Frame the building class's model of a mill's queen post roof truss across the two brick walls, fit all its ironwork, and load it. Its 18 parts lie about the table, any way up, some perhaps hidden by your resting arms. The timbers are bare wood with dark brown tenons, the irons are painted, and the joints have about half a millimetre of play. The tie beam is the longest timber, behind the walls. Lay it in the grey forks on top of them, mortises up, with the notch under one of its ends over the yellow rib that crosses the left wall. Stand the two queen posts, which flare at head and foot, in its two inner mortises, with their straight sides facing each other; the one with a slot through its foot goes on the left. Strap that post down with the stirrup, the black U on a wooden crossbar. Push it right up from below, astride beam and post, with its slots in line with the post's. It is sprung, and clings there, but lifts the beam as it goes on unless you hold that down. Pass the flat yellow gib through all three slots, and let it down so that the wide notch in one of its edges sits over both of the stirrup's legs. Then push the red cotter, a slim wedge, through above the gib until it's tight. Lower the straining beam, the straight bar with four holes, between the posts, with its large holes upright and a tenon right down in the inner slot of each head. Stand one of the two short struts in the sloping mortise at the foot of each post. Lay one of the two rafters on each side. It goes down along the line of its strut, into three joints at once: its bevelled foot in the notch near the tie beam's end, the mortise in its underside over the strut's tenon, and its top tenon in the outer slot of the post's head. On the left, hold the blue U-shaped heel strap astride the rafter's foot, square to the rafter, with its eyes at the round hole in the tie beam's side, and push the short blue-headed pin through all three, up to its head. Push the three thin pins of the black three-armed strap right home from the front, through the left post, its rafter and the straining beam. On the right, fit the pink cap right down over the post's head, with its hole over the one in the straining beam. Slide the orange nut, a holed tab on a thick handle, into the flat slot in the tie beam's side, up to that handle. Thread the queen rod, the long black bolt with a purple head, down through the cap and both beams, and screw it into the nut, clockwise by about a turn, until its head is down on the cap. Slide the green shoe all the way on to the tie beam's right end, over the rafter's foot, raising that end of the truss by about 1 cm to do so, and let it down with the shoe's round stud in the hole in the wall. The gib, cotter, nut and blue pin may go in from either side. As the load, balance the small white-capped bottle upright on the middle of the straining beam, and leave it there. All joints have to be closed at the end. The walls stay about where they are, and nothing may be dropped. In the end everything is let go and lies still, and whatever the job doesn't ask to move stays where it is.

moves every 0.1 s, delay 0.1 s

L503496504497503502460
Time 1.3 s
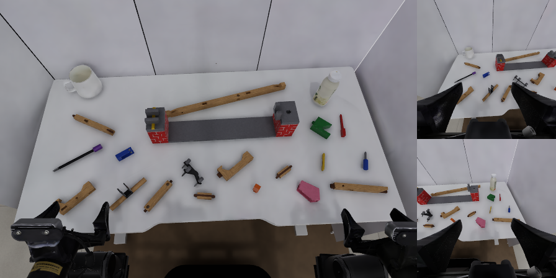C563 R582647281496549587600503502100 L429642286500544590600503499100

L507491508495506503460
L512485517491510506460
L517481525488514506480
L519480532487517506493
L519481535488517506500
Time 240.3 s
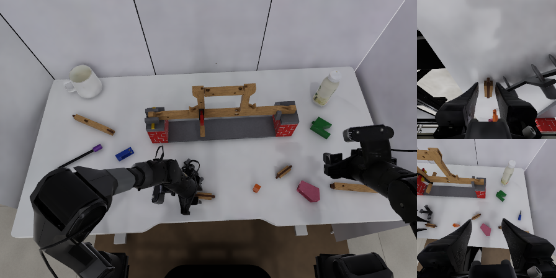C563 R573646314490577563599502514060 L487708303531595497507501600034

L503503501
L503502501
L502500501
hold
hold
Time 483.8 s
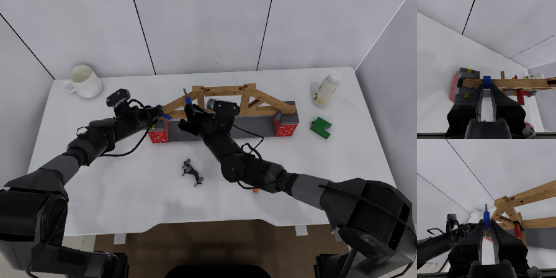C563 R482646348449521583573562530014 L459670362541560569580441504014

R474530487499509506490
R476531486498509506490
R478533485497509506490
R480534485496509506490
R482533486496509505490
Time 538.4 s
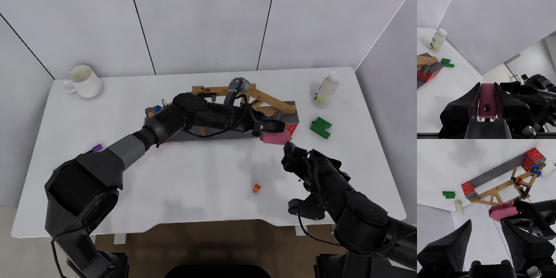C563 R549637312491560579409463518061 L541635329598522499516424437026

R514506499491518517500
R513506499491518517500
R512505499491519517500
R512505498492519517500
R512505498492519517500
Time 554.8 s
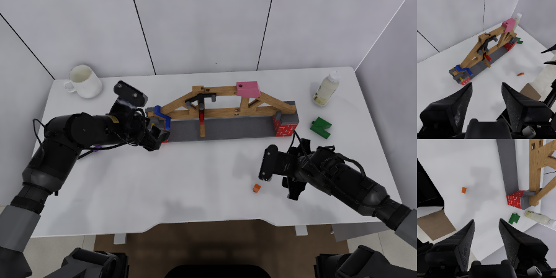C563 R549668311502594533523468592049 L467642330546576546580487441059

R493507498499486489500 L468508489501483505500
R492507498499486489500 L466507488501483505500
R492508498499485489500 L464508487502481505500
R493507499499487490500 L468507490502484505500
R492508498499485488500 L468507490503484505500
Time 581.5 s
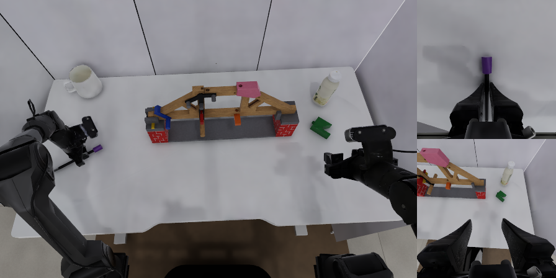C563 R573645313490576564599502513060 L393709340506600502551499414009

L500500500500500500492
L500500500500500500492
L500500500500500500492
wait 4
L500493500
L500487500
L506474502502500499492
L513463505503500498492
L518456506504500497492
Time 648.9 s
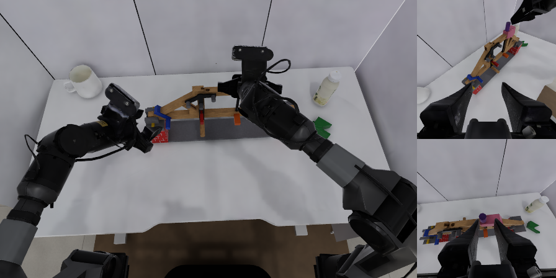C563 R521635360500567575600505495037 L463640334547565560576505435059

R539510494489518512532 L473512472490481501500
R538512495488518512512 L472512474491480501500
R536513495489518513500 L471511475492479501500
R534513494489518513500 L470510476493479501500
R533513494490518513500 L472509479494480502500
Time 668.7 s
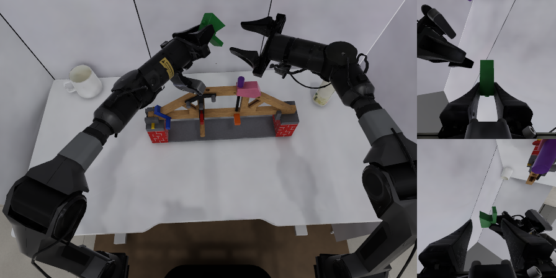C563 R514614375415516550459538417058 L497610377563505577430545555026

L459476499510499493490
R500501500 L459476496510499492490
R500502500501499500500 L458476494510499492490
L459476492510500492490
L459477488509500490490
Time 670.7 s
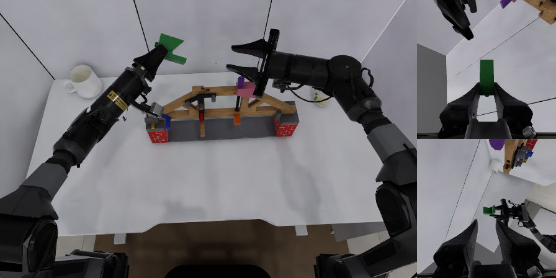C563 R509612358408514537472542414036 L475611362566483573468582548026

R477500495501497501500 L500491496501501495490
R480500498501498501500 L499490496502501496490
R483499499 L498490496502501497490
R487499499 L498489496502501497490
R489499499 L498489496502501497490
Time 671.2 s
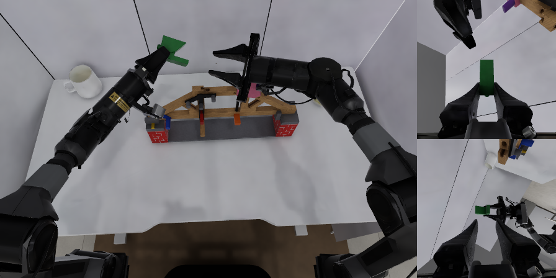C563 R498613355406513531477543413036 L476612361567484572471584546026

R490499501 L498491497502501497490
R490498501 L499493498
R490498501501499501500 L500495499
R491499501 L500496499
R494499501 L499498500
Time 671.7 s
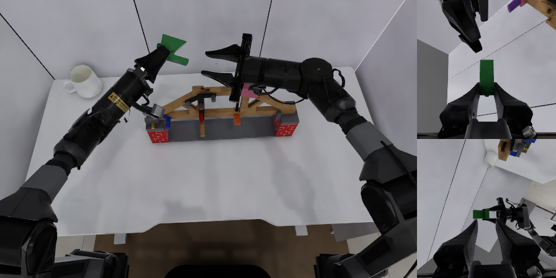C563 R495613355406513531478544413036 L477610360568481571473584548026

R497498501
R498498500
R498497500
R499498500
R499498500
R499498500
hold
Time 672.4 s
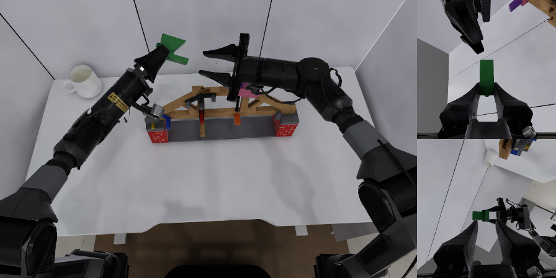C563 R493613355405512530478544413036 L476609360568481571474584548026

hold
hold
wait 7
R492502501498501500488
R486502502498502500488
R484503502498502500494
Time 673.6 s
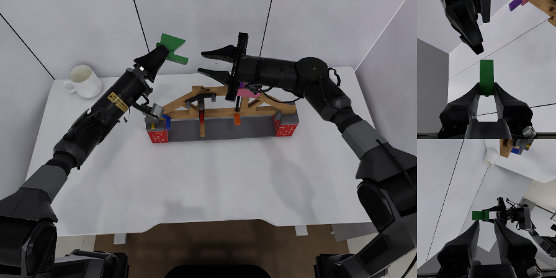C563 R492613355405512530478544413027 L476609360567480571474584548026

R486503503
R489502504
R493502503
R493502502
R493502502
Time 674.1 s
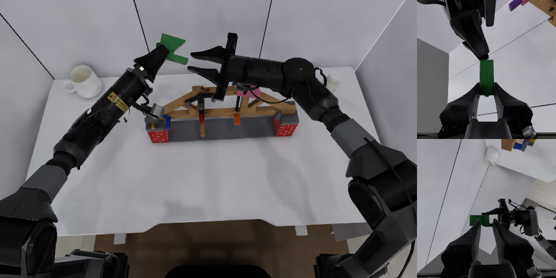C563 R487614357406512532476543413024 L476609360567480571474584548026

R492501502
R495501501
R496502501
R496502501
R497502501
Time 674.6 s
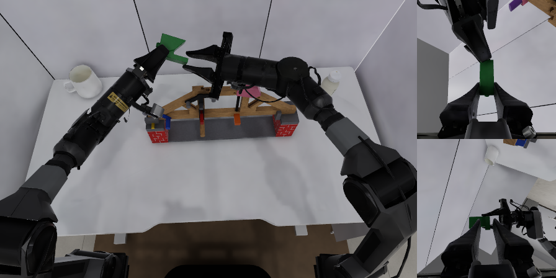C563 R484613358406511532475542413024 L476609360567480571474584548026

R498503500
R500503500
R500502500
R500502500
R500503500
R500502500
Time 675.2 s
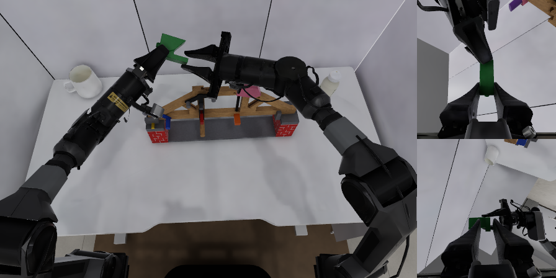C563 R483614358406512532476542413024 L476609360567480571474584548026

hold
R500501500500500500476
R500500500500500500476
R500500500500500500491
R500500500500500500491
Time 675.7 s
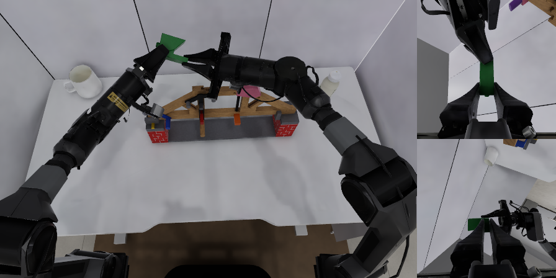C563 R483614358406512532476543413010 L476609360567480571474584548026

R500500500500500500491
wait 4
L501500500500500500514
L501501500500500500513
L501501500500500500510
hold
L496503494
L491504489
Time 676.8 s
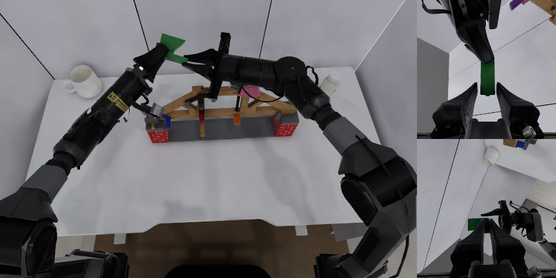C563 R483614358406512532476543413010 L476609360567480571474584548038

L487506484
L486507482
R506501499503500497491 L489509484493501498500
R510503498506500494491 L491510486486500494500
R518506498512500489491 L495508491488500495500
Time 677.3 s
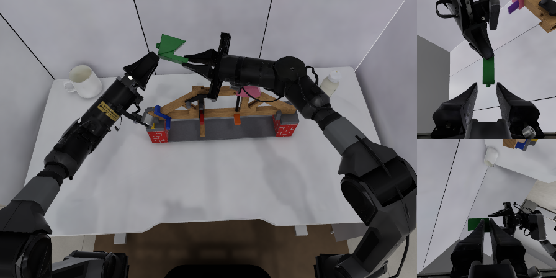C563 R484615358406514532477544413010 L471610354567480572476585546038

R524508497516499486491 L496508497492499498500
R529509497518499484491 L497509500495499501500
R530510496518498483491 L498508500496499501500
R530512496518498482491 L498508500497499501500
R531513496517498481491 L498508500497499501500
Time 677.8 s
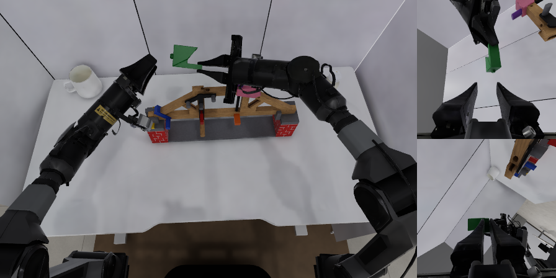C563 R493619357410526535488563424010 L470610352566482573480589540038

R532514496517497481491 L502506503491498497500
R533514496516497480491 L505504505486498493500
R534514496516497480491 L508501507482498489500
R535515496515497480491 L511497507481498487500
R536515496515496479491 L512495507481497486500
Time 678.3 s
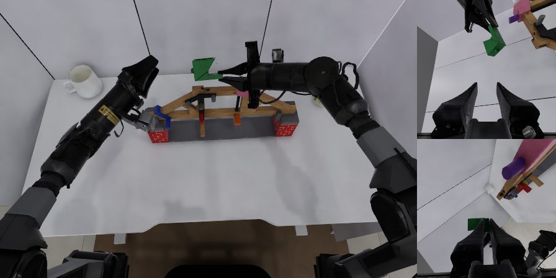C563 R505624356418541539510578439010 L471613354563491577485596524038

R536516497515496479491 L512495506482496485500
R537516497514496479491 L512496505482496485500
R538516497513496479491 L512495505482495484500
R540516497513496478491 L512494503482495483500
R540516497512495477491 L513495501482495483500
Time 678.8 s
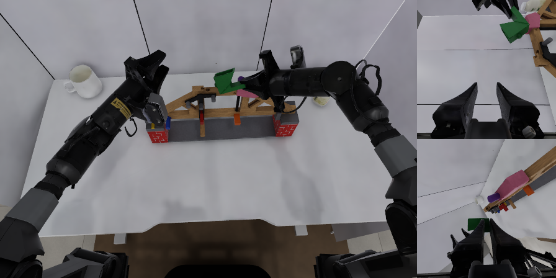C563 R519630355430556544536582454010 L476613356557501582502600497038

R541516497512495477491 L513495500482495483500
R542516497511495477491 L513495499482494483500
R543516498510495477491 L512496498483494483500
R543516498509494477491 L512497497483494484500
R544516498509494476491 L512497496483494484500
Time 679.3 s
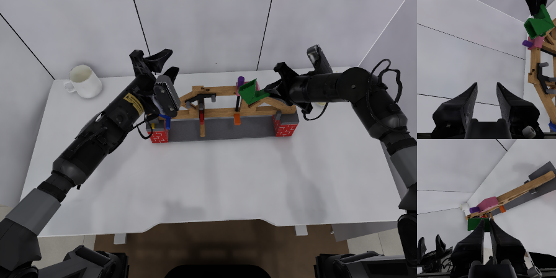C563 R535636354446568549562572469010 L481612357550512586523593473038

R544516498508494476491 L513498496482494484500
R545516500507494476491 L513499495482493483500
R546515501507494476491 L514501495482493484500
R546516503506493475491 L515505495482493484500
R546517504505493475491 L515507496482494486500
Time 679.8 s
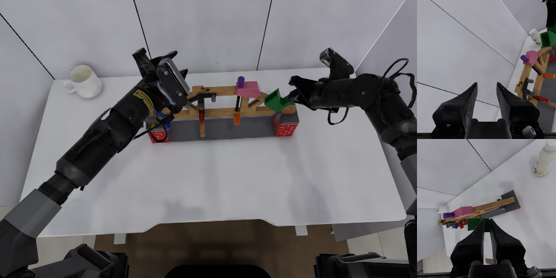C563 R552643354465578552584551481010 L484611355545523586547577456038

R532511504504495483491 L512506498487496491500
R530513509503495484491 L513507497488497492500
R532516514503494483491 L515508496486496491500
R529516515503494485491 L514507497488497491500
R529519519502494485491 L515508497487497492500
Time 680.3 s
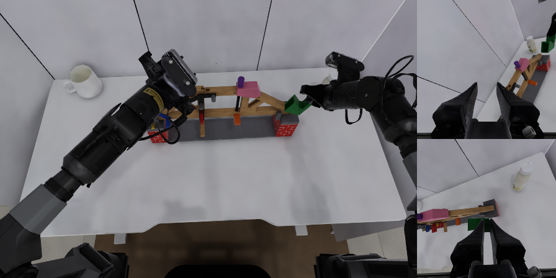C563 R564648355479582553594532489010 L487613354542532585558562448038

R528521523502494485491 L516508497487498492500
R529524525501493484491 L518509497486498492500
R528526526501492484491 L522513498484497490500
R526526526501492483491 L526516499481497489500
R512521521501493486491 L531521504479499489500
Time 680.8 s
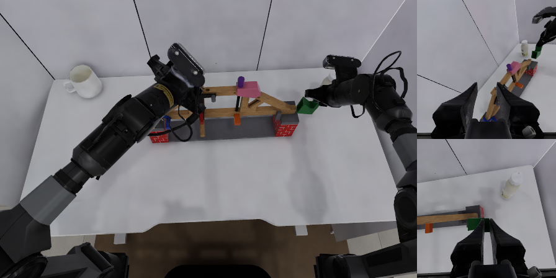C563 R575660364492586551599510499010 L493617353542544579568543440038

R500515515502494489491 L535524509479500489500
R496507509502496494491 L538525512480502489500
R496501506502498497491 L538526514482503490500
R500499504 L532520511486504492500
R501499503 L530520513489503493500
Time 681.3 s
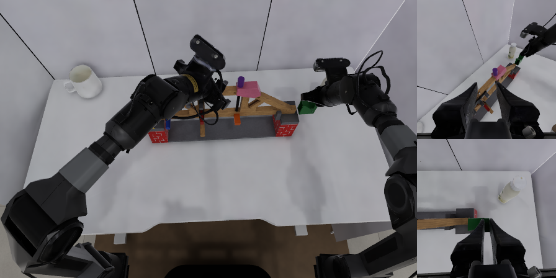C563 R576665368498586550600499505010 L506627356549559565573513433038

R501499503 L529520515491503494500
R501499503 L524517513493503495500
R500499502 L520516512496502497500
L518514512498502498500
L514509509
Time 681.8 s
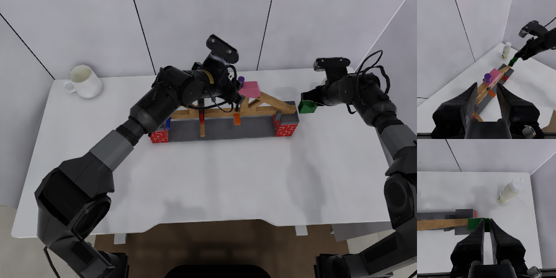C563 R576665368498586551600499505010 L516635361554563556572501430038

L512507509
L511505509
L509502508
L509502507
L510502508
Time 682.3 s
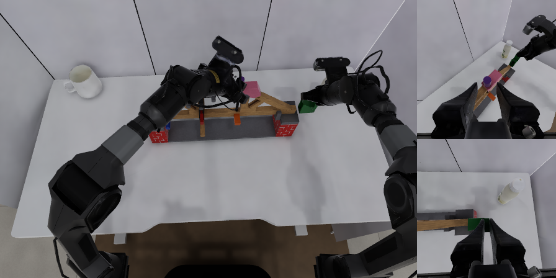C563 R576665368499586551600499505010 L518639364554564555572499430038

L510502508502501498500
L510502509502501498500
L510502508503501498500
L510501508503501498500
L509500507503501498500
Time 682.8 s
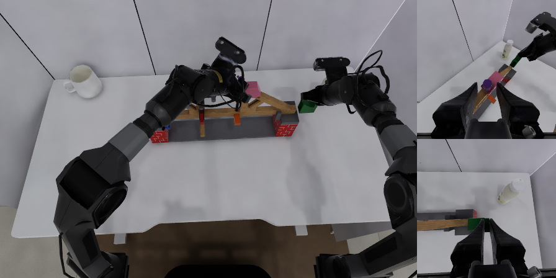C563 R576665368499586551600499505010 L520642366554564555572499430038

L507499506
L506497505
L505496504
L505496504
L505496503
L505496503
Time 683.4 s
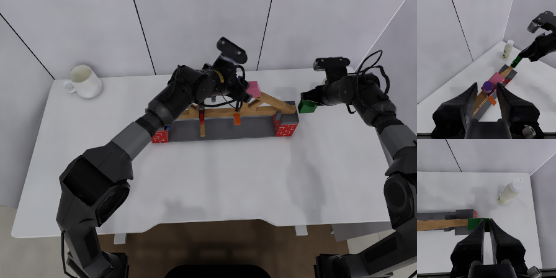C563 R576665368499586551600499505010 L521642367554564555572499430038

L504497503
L503498502
hold
hold
hold
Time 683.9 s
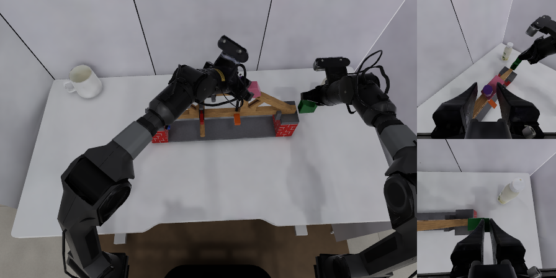C563 R576665368499586551600499505010 L522641368555562556571500430038

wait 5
L501500499500500500491
L501500498500500500491
L501500498500500500466
L501500499500500500470
L500501499500500501483
L500501499500500501483
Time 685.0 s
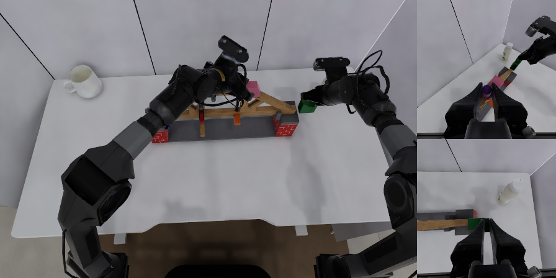C563 R576665368499586551600499505010 L522641368556562556571499430017

L500500499500500500483
L499498499
L498497500500500499490
L497495500
L497493500501500498490
L496491500501500497490
L495489500501500496490
L495488501501499496490
L495486501501499495490
L495486500501499495490
L496486500501499496490
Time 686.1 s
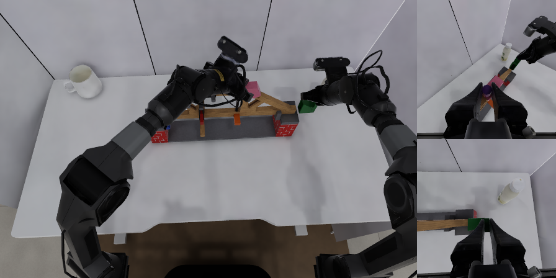C563 R576665368499586551600499505010 L522641367557561555570500428017

L496486501501498496490
L496486501501498496490
L496486501501498496490
L496486501501498496490
L497487501500498496490
L498489501500498496490
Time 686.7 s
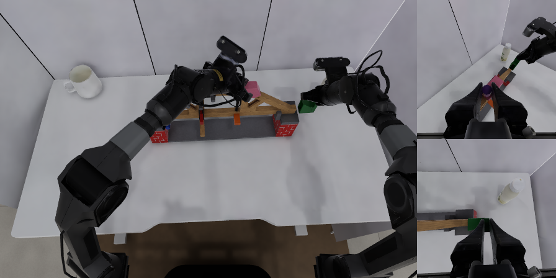C563 R576665368499586551600499505010 L522641367558560555570499428017

L499491500
L500493500
L501495500
L501496500
L501497500
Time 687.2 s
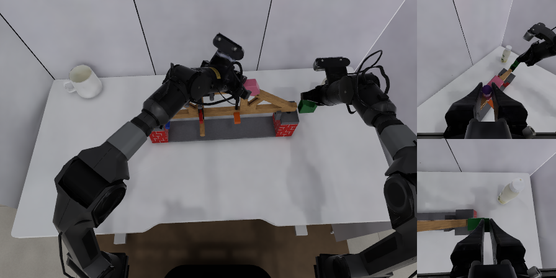C563 R576665368499586551600499505010 L521639368558559556571497430017

L501497501
L500498501
L500498501
L500498501
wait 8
R498500500
R496500500
R494499501
R493499501
R495499501
R498501500
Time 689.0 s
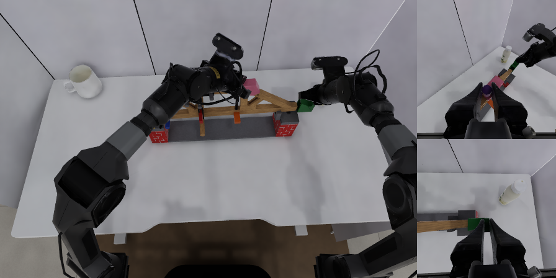C563 R574664369498585552600499505010 L520639368558559556571496430017

R500502499
R500502499
R501502499
R500502499
R500502499
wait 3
R499500499
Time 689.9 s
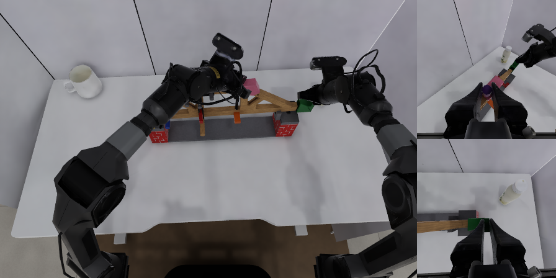C563 R574665369499586551600499505010 L520639368558559556571496430017

R497500500
R497500500
R496500500
R496500500
R496500499
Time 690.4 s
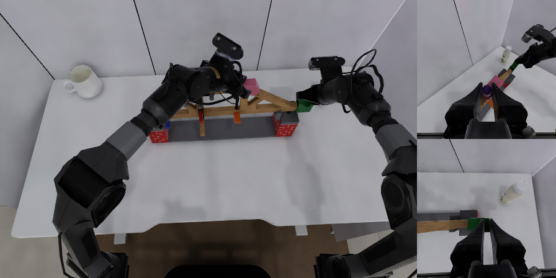C563 R573665369499586551600499505010 L520639368558559556571496430017

R496500499
R494500500
R493499499
R494499499
R493499500
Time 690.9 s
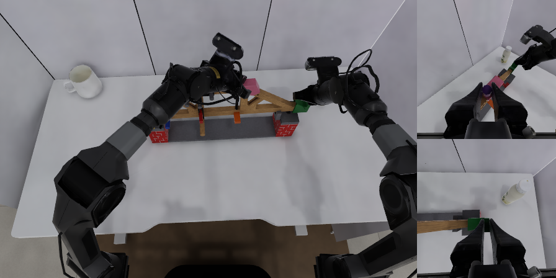C563 R571665368499586551600498505010 L520639368558559556571496430017

R493500500
R494500499
R494500499
R493500499
R494500500
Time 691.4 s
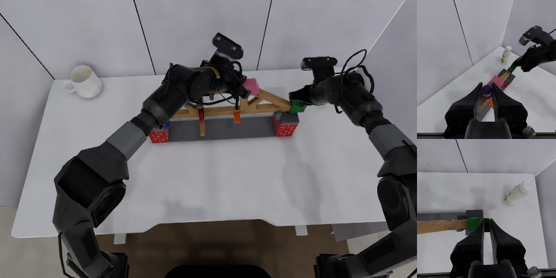C563 R568664368499586551600498505010 L520639368558559556571496430017

R493500500
R493501499
R493501499
R491501500
R488501499
